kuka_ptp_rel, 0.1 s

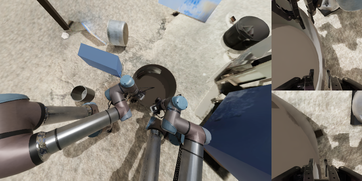R joints 69 -137 149 -95 -76 -105, 204 -166 125, -1 27 -96, -100 9 4, 26. L joints 31 -94 131 -133 -108 -115, 257 -25 129, -20 -24 -95, -82 57 3, 30. Camera 152 -31 837, 25 5 -97, 6 -100 -4

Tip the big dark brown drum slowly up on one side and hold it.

R: PTP_REL {A1 0.04, A2 0.01, A3 0.05, A4 -0.31, A5 0.09, A6 -0.24}
R: GRIP(26.2)
L: GRIP(30.0)
